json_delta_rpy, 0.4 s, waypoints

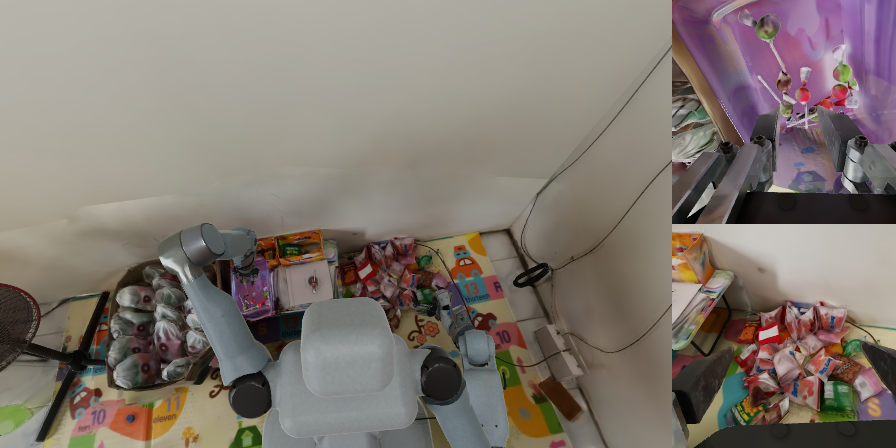R 303 -311 386, 78 26 -57, 32 -95 0, 101. L 406 337 312, -14 14 -98, -17 -98 -11, 31. Camera -86 18 1635, 48 -3 -88, -8 -100 -1

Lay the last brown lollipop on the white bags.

{"left": {"position": {"x": -10.1, "y": 24.5, "z": -66.9}, "rotation": {"roll": 1.6, "pitch": -0.2, "yaw": 1.5}, "grip": 0.29}}
